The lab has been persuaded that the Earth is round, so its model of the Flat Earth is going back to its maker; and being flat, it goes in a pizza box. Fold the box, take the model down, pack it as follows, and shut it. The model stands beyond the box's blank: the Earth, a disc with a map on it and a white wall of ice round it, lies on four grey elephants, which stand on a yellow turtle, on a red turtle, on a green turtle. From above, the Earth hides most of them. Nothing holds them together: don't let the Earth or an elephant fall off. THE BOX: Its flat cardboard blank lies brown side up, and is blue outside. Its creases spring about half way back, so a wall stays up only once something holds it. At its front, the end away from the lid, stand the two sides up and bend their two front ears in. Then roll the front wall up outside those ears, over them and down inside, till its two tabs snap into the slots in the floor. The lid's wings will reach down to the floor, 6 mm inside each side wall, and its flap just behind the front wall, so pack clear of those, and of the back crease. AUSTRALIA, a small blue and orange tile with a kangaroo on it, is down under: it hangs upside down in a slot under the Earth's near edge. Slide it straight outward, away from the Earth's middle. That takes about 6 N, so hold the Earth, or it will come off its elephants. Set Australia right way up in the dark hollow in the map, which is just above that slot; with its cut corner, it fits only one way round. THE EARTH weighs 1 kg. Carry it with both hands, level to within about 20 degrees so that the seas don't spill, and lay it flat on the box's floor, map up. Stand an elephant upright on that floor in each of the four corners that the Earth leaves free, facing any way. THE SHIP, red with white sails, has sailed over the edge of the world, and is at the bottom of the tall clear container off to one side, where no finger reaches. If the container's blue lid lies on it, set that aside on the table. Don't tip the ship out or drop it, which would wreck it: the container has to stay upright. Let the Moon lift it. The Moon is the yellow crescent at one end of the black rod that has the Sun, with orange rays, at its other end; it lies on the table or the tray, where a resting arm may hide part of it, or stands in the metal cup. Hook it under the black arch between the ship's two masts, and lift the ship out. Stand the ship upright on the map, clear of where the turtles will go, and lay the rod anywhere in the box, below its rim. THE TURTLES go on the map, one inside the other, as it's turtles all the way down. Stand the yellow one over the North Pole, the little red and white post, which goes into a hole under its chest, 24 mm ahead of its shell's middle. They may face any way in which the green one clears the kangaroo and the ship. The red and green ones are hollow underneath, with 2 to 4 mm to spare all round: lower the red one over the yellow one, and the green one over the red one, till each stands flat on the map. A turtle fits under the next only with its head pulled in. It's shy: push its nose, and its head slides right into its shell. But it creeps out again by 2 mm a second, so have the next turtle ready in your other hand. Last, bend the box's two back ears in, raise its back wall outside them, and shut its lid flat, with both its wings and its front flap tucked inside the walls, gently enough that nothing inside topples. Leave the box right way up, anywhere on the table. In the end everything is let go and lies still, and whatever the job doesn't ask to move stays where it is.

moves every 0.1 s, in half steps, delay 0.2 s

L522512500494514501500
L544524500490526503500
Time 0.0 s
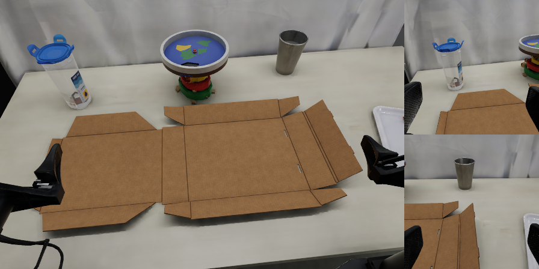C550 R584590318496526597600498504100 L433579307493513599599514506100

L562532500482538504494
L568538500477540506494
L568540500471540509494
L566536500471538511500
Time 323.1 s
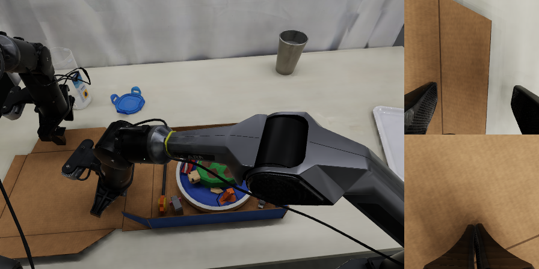C550 R449639319468594511532500595000 L410632358486599503494496600071

R505512494 L498536498
R505514494 L500524500
R503514492 L501514490
R503512494 L502512482
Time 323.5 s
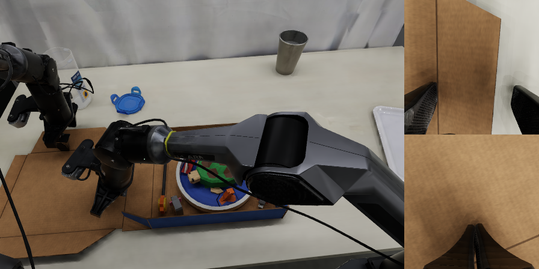C550 R449639319468594511532500595000 L409637357486599503493496600071

R505512494 L502510474
R505514494 L502504476
R503514494 L499500486
R503512494 L499502494
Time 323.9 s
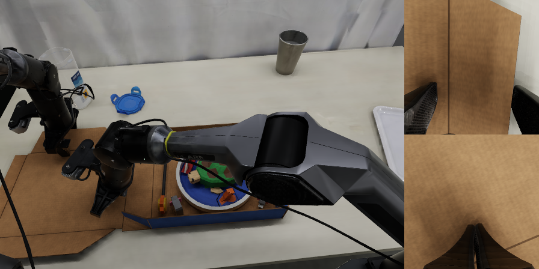C550 R449639319468594511532500595000 L410639354486599501493497600071

R505512494 L499490492
R505512494 L499478484
R503514492 L500472476
R503512494 L501472470
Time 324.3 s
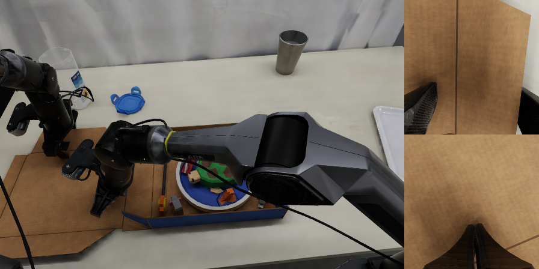C550 R449639319468594511532500595000 L410638352486599503493496600071

R503512494 L499476462
R505512492 L500480458
R505512494 L501484462494502499487
R503512494 L501490468494502499487
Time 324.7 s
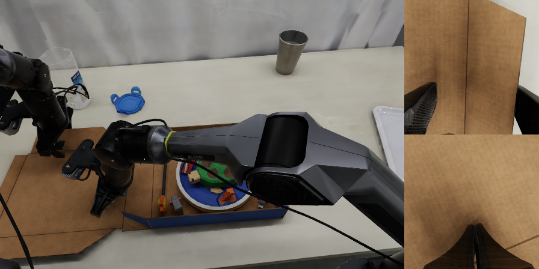C550 R449639319468594511532500595000 L410633349485599505493494600071

R505514494 L500496480492502499470
R503512492 L501502490492502499477
R503514492 L500504496490502499466
R505512494 L500506500490502499476
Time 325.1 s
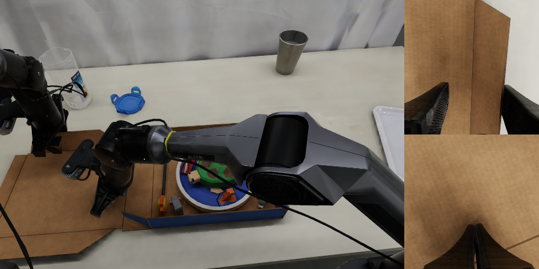C550 R449639319468594511532500595000 L410630348485599507493492599043

R505512494 L502508498490502499481
R505514494 L502512496490502497492
R503512492 L505512494492502497500
R503512494 L505512490492502497500
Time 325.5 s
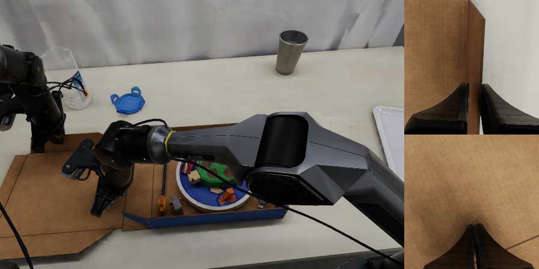C550 R449639319468594511532500595000 L410629350485599507493492599009

R505512494 L503512490494500499500
R505512494 L503512490494500499500
R503512494 L505512492
R503512494 L505512492
R505512494 L501510488508500499493
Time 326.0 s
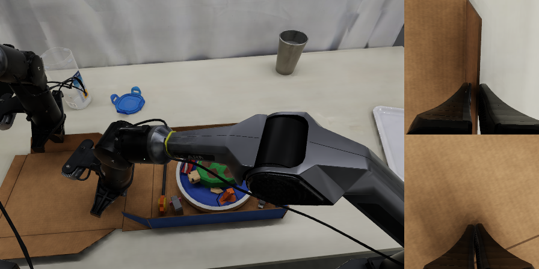C550 R449639319468594511532500595000 L410629349485599506494493600007

R503512494 L499506488520500500493
R503512494 L501506488536502503500
R505512494 L501508488546504504500
R505512494 L501508486550502504500
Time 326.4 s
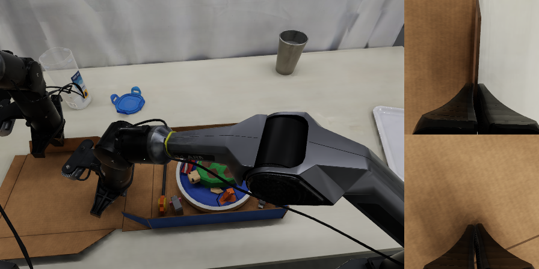C550 R449639319468594511532500595000 L410630347485598510492489599002

R503512494 L501508486550502504498
R505512494 L503508492534502503498
R505512494 L502506498518504502498
R505512494 L501500508502504500520
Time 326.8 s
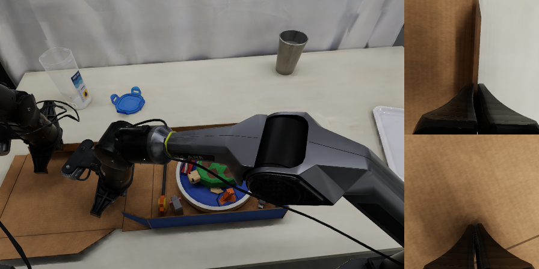C550 R449639319468594511532500595000 L410630344483592534493464593002

R505512494 L503496512492504499520
R505512494 L501478514482504498523
R505512494 L501458516476502498511
R505512494 L500442502470504497509
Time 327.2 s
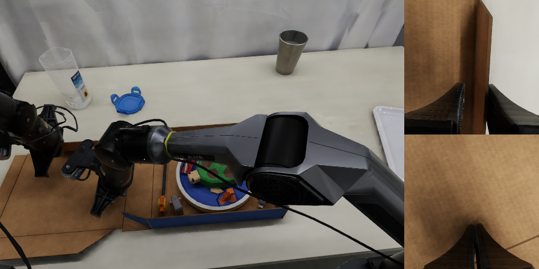C550 R449639319468594511532500595000 L410631344483592534494464593022

R505512494 L499436486466506497500
R505512494 L496456457476510498507
R505512494 L493476439486512499505
R505512494 L490494431494512499507
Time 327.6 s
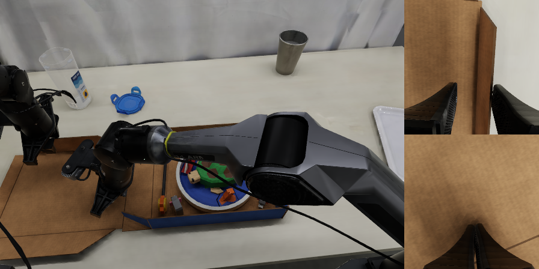C550 R449639319468594511532500595000 L410625342485598516494483598034

R505512494 L487502425498512502505
R505512494 L486504427500510502508
R505512494 L484502430502510502506
R505512494 L484502434504508502508
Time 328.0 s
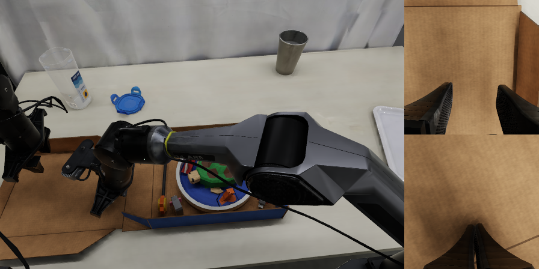C550 R449639319468594511532500595000 L409625328487599508500492600043

R505512494 L484502434504508502505
R505512494 L484502434506506503507
R503512494 L484504434506504503505
R505512494 L483502440506502503507
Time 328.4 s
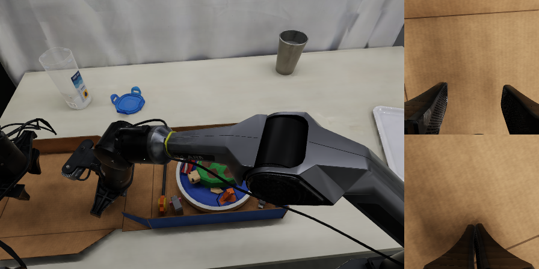C550 R449639319468594511532500595000 L407626314488599505504495600052

R505512494 L483502444506500505505
R505512494 L483502446506496505506
R505512494 L483504444508494505500
R505512494 L481504442508492505507
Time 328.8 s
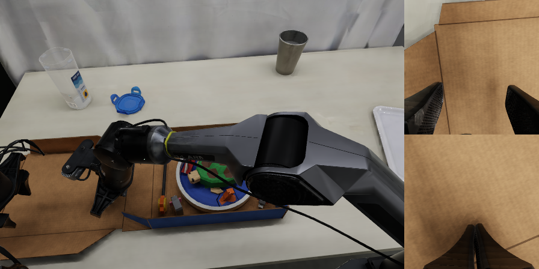C550 R449639319468594511532500595000 L405628302489599504504497600060

R505512494 L481504442507492507505
R505512494 L481502444507488507506
R505512494 L481502448505488509500
R505512494 L483500468505492509500
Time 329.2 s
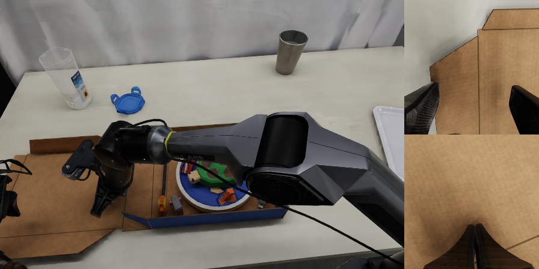C550 R449639319468594511532500595000 L404629290489599503498497600068

R505512494 L487512491507496507500
R505512494 L487522507507500507500
R505512494 L487528511505502507500
R505512494 L489520511505500507500
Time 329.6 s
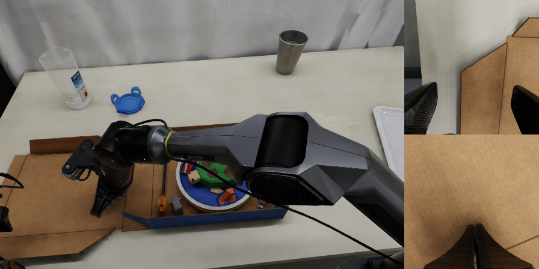C550 R449639319468594511532500595000 L403632284488599503494496600071

R505512494 L489516511505500507500
R505512494 L491516509505502507500
R505512494 L491518509504502504500
R505512494 L491516509504502504500
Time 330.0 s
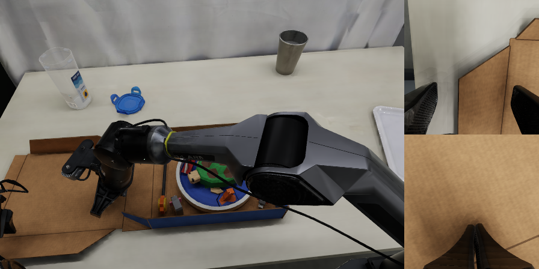C550 R449639319468594511532500595000 L403635284488599503493496600071

R505512494 L491516511504502504500
R505512494 L493516511506502505500
R505512494 L493510509506502505500
R505512494 L495504510506502505500
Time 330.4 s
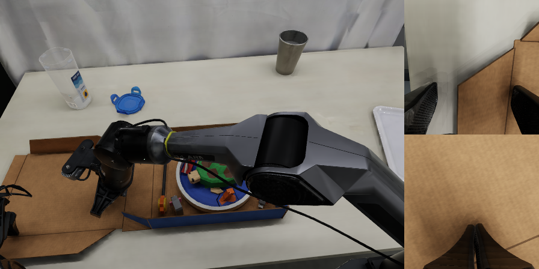C550 R449639319468594511532500595000 L402638284488599503493496600071

R505512494 L493500509504502504500
R505512494 L493500509504502504500
R505512494 L493498509504502504500
R505512494 L493498509504502504500
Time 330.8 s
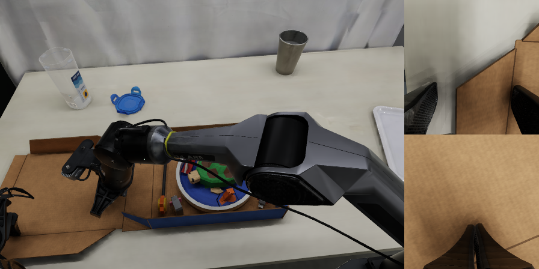C550 R449639319468594511532500595000 L402639284488599504493496600071

R505512494 L495498508
R505512494 L497498506
R505512494
R505512494
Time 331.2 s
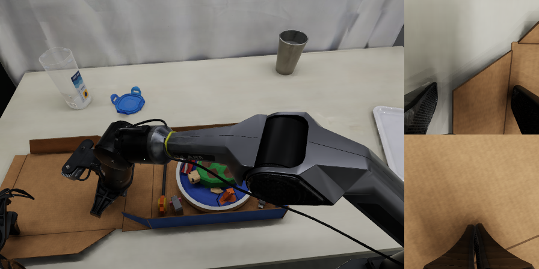C550 R449639319468594511532500595000 L402639285486599505493494600071

R505512494
R505512494
R505512494
R505512494
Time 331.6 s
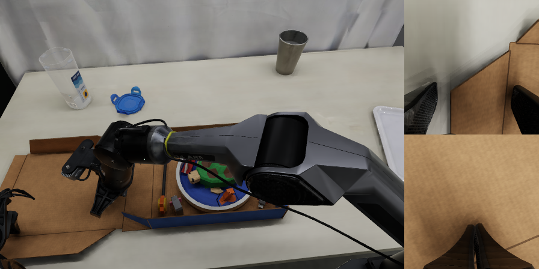C550 R449639319468594511532500595000 L402639285486599505493494600071

R505512494
R505512494 L499500510
R505512494 L498498518
R505512494 L496498526
R505512494 L494498528
R505512494 L494498520
R505512494 L497500508
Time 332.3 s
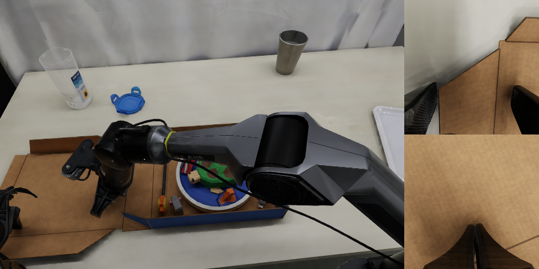C550 R449639319468594511532500595000 L402639288485599506494493600071

R505512494 L497490510
R505512494 L496480518
R505512494 L496470528
R505512494 L495466534
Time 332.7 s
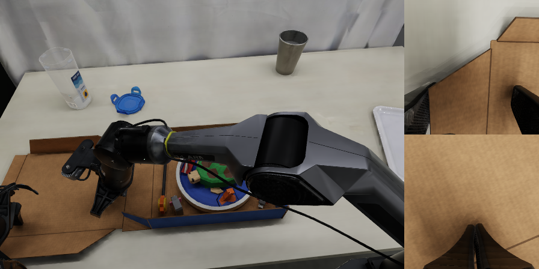C550 R449639319468594511532500595000 L402638290486599505494494600071

R505512494 L493466537
R505512494 L492466541
R505512494 L492470541
R503512494 L492472543506498503500
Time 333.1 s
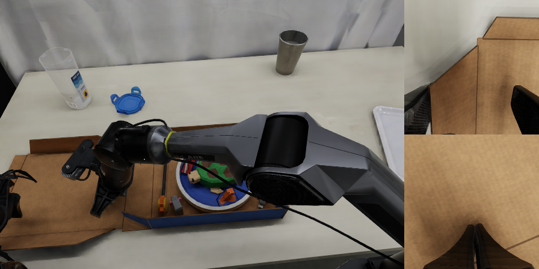C550 R449639319468594511532500595000 L402634293486599503495496600071

R505512494 L492480525506498503476
R505512494 L493486509504496500476
R505512494 L494490497504496500465
R505512494 L495492490504496500477
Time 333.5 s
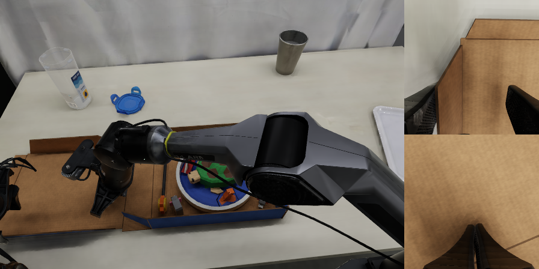C550 R449639319468594511532500595000 L401631296486599503495496600049

R505512494 L495494486504498500471
R505512494 L495496484504498500481
R505512494 L497496490502500500489
R505512494 L496496500
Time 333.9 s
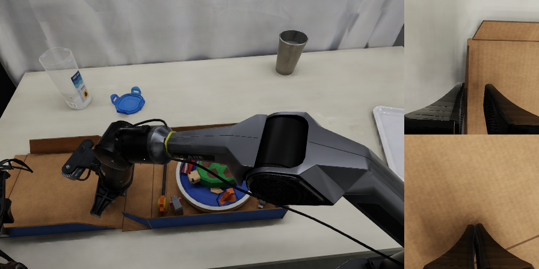C550 R449639319468594511532500595000 L401631294486599504494496600013

R505512494 L498498502
R505512494 L498498504
R505512494 L498498504500498502496
R505512494 L498498504498498502500
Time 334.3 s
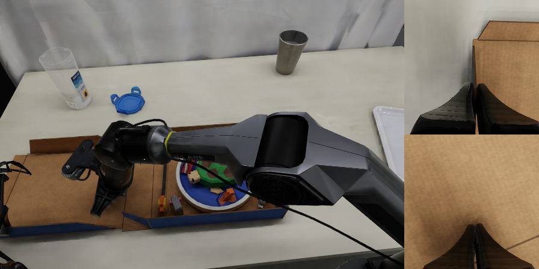C550 R449639319468594511532500595000 L401631293486599504494495600004

R505512494 L497500514484502501500
R505512494 L496500524468502497500
R505512494 L495502530458502496500
R505512494 L495502534456502498498
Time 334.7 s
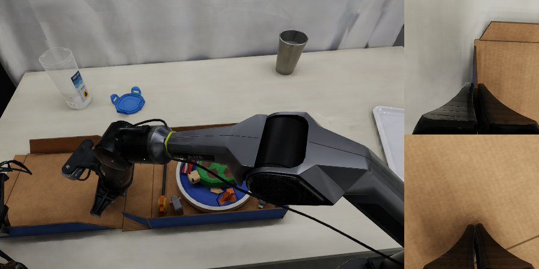C550 R449639319468594511532500595000 L401631293486599499492500600002

R505512494 L496502528474502500498
R505512494 L494502522488502501498
R505512494 L495498514506502503519
R505512494 L495496508514502503519
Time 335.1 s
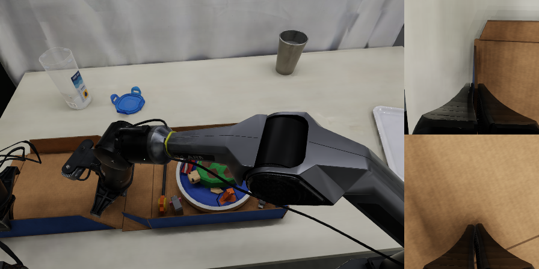C550 R449639319468594511532500595000 L401631295489597477493523597002

R505512494 L496480504514502503523
R505512494 L499466494508500501512
R505512494 L501450494500498500507
R505512494 L505440492494498497500
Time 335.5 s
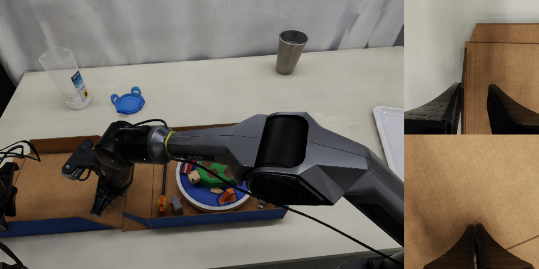C550 R449639319468594511532500595000 L400629298486598484495516599027

R505512494 L505456494492496497500
R505512494 L503476494494496497500
R505512494 L503490494
R505512494 L502494496
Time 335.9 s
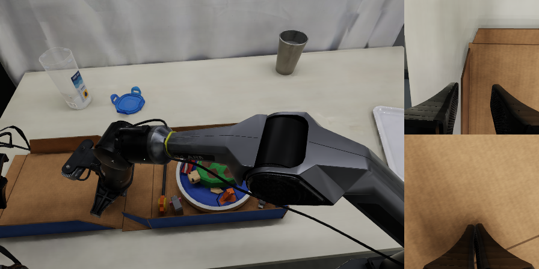C550 R449639319468594511532500595000 L400622297486598483495517598031

R505512494 L502496496
R505512494 L502496496
R505512494 L502496498
R505512494
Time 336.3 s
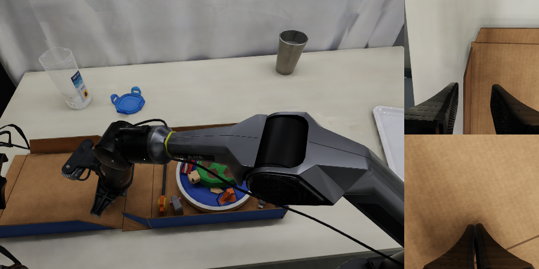C550 R449639319468594511532500595000 L400621297487597482495517598031

R505512494
R505512494
R505512494
R505486494 L491504511501512490500
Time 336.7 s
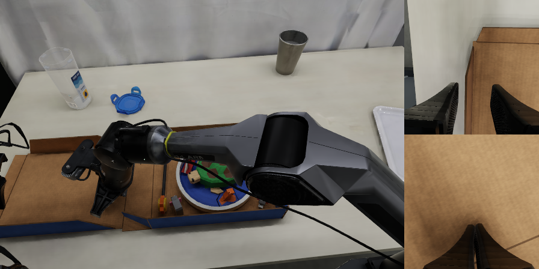C550 R449639319468594511532500595000 L400621297487597481494518598031

R505462492 L484508525504522480500
R507442509498502500500 L477510532506534474500
R508422525500506502500 L479514534507538470500
R505416553503512510500 L479514532508540473500
R499412578506516519500 L481514530510538475500
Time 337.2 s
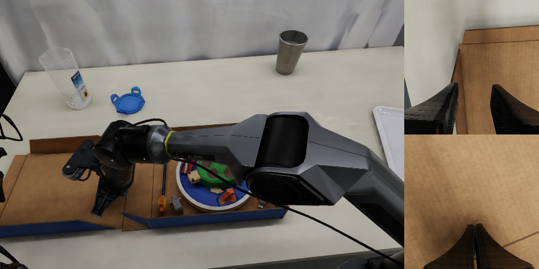C550 R451639318471595510532500595000 L398621301494599486506515599031

R498418588508518521500 L483514529512538477500
R496426586508516521500 L483514529514538479500
R494426586510516523500 L481514528518540480500
R494422592510516523500 L479514530520540482500
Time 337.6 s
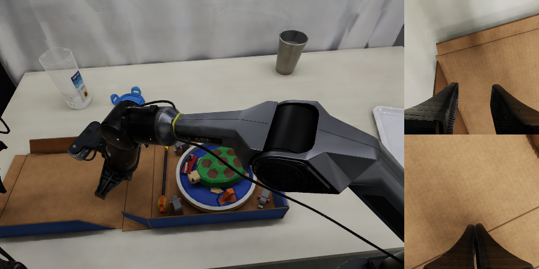C550 R453634327469594513538500592000 L395623307506600492528506596031

R493416596512518525500 L479514532522542484500
R495416598512518525500 L481514532524542484500
R497428598512518525500 L481514530525542486500
R499436598514518523500 L481514530525542488500
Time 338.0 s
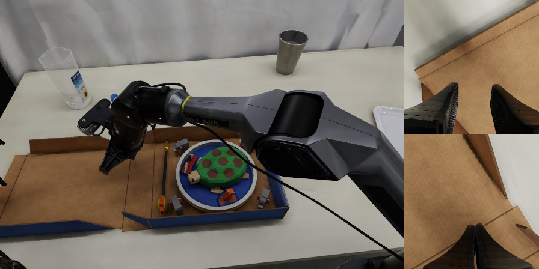C550 R453629339464591519545500589000 L391624312515599502548492587031

R498462590512516521500 L481512530527540490500
R499486580511514517500 L481512530529540493500
R497508552507510513500 L481512530529540495500
R496518528505506509500 L481512530530540497500
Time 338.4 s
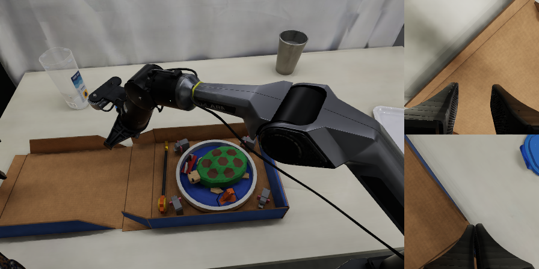C550 R454627354458587527554500584000 L388625318523596513567474570031

R498502500505502509500 L481512530530540499500
R502486480503502506500 L479512530532538501500
R505474466503500506500 L479512530532538503500
R505464462503500506500 L479512528532538503500
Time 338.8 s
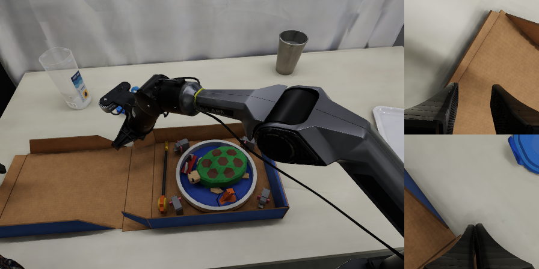C550 R456634355458586528556500583000 L385627324528593524579463549031

R509464465503500506500 L481512528532538505500
R515468467 L481512528534536507500
R519470470 L483512529533534509500
R521470472 L484514527531532509500
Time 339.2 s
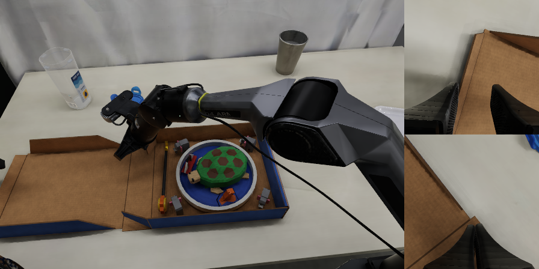C550 R458634350457585529555500583000 L382628328531589533587459528031

R511468485 L498526520522522506500
R502466496504502504500 L511540511514514503500
R487442515503502506500 L520550504506506501500
R478420526503502506500 L524556500
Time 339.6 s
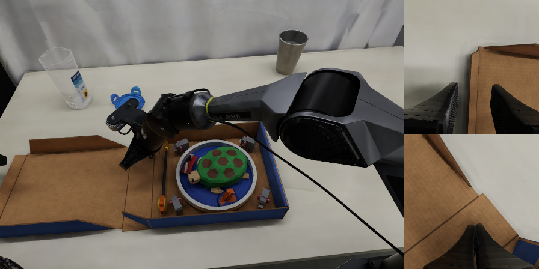C550 R461634344457586528555500583000 L380630332533585542592460507031

R471408511502500504500 L518542498
R471410491500498502500 L512526497
R482436458498494500500 L506516497
R490452435496492498500 L504512496
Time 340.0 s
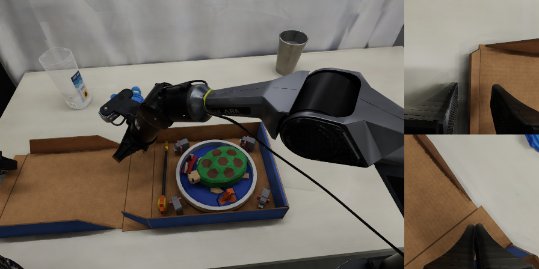C550 R459628346457585529556500583000 L383635333534584543592460505031

R493458423496492500500 L510510495498500500485
R497460419496492500500 L514508495498500498485
R499460422498492500500 L512508497498500498475
R499460422498492500500 L508506499500500500483
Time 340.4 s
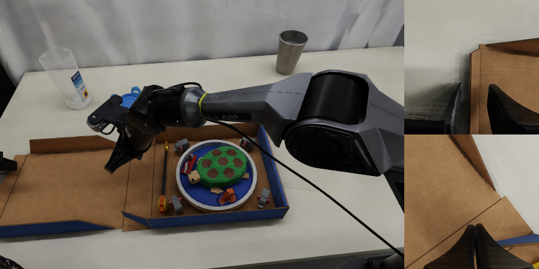C550 R457626336459588525551500586000 L383636333533584543592461506021

R499460424500492502500 L512504499500502498495
R499460426500492502500 L514502499
R499460426500492502500 L516502499499502512500
R497460425500490504500 L518504500498502526500
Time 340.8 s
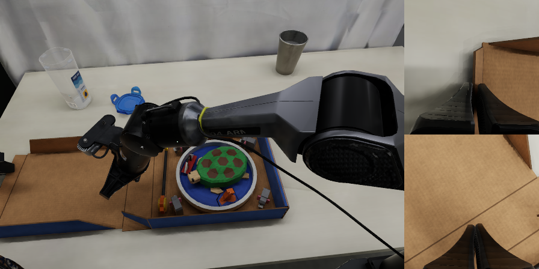C550 R458626321461590520546500589000 L383636333532584543592462507005

R496460431502490504500 L518504500497502538496
R494460437501490506500 L518504500496502542496
R492464437501492506500 L518506500496502544496
R492468433501490506500 L518506500496502546496
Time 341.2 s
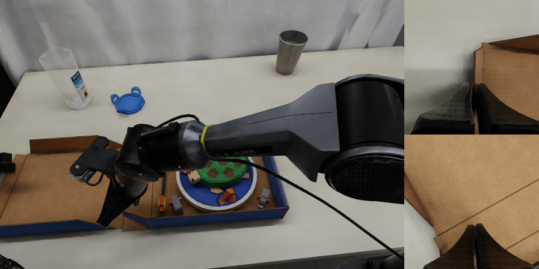C550 R460626307463591516540500592000 L383636333515589542598480507005

R491482439502492504500 L518506502496502544496
R493494447500492504500 L516508501496502542496
R492510475499496506500 L514508499496502528496
R492522497501500506500 L512510499497502514496
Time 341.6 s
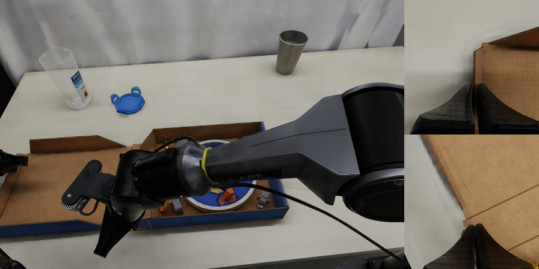C550 R460627297463592514535500593000 L384635333494591541600503507005

R494514526 L510508499
R498500544 L510510499
R505486555 L508510499
R511478559 L508510499
